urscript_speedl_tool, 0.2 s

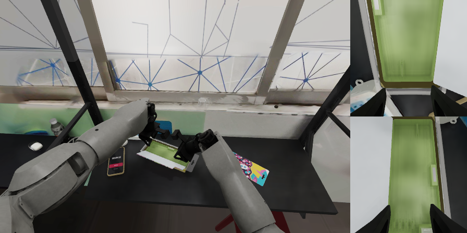R 9 672 523, -59 75 29, 44 0 90, 47. L -129 663 596, 0 100 1, -43 1 -90, 52. Base. Camera 747, 0 64 76, 100 1 0

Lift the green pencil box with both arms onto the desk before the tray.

speedl(in_tool([0.000, 0.000, 0.000, 0.00, 0.00, 0.00]), a=5) # right
rq_move(120) # right
speedl(in_tool([0.009, -0.004, 0.001, 0.00, 0.01, 0.01]), a=5) # left
rq_move(109) # left
set_base([0.000, 0.000, 0.00])
